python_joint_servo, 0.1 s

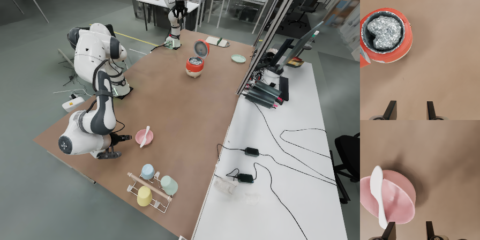R joints -36 42 -23 -85 36 90 -9, 427 -927 130, 4 58 -82, -86 -41 -32, 38. L joints -1 -38 -46 -122 -26 109 3, 258 107 442, 19 -17 -97, -65 -76 1, 37. Camera 854 -1135 871, -22 54 -81, 89 45 6
right.servo_j([-0.626, 0.727, -0.410, -1.483, 0.624, 1.571, -0.152])
right.gripper.move(0.038)
left.servo_j([-0.017, -0.655, -0.807, -2.136, -0.461, 1.895, 0.047])
left.gripper.move(0.037)

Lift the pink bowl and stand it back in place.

finish()
